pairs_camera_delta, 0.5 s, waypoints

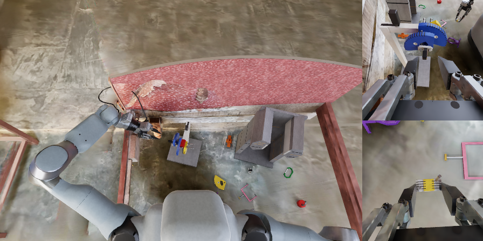R 405 589 1351, -28 -1 96, 81 -53 23, 40. L -120 84 1147, 76 37 54, -16 91 -39, 30. Camera 1549, 0 -40 -91

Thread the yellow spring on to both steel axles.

R: position x=-69 y=-96 z=-40 rotation rx=+0.1 ry=-3.6 rz=-7.7 grip=-40 | L: position x=+0 y=+0 z=+0 rotation rx=+0.0 ry=+0.1 rz=+0.1 grip=+1
